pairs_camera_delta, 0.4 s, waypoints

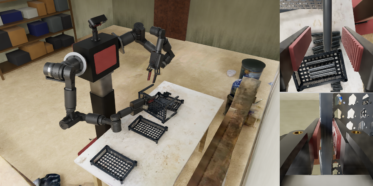R 98 41 1557, 70 -30 65, -8 87 49, 15. L 88 -100 1662, -19 90 39, -71 -40 58, 45. Camera 1165, 0 -83 -56

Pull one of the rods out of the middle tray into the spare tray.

R: grip=-15 | L: position x=-9 y=+39 z=+16 rotation rx=+0.0 ry=+0.3 rz=-0.8 grip=+2
